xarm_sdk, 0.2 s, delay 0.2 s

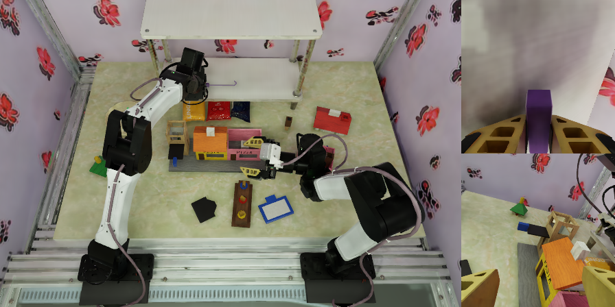R 268 -54 163, 21 97 -9, 92 -17 36, 60. L 580 88 105, 63 -16 -76, 77 -1 64, 15. Camera -166 -4 952, 49 -1 -87, -1 -100 0
right.set_servo_cartesian([267.8, -53.6, 162.8, 104.4, -68.1, 154.3])
right.set_gripper_position(552)
left.set_servo_cartesian([580.1, 87.6, 105.0, 139.7, 7.0, 83.7])
left.set_gripper_position(135)

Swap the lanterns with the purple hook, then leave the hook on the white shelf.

right.set_servo_cartesian([267.7, -53.6, 162.8, 104.4, -68.1, 154.3])
right.set_gripper_position(547)
left.set_servo_cartesian([580.4, 87.7, 108.0, 139.5, 7.2, 83.7])
left.set_gripper_position(251)
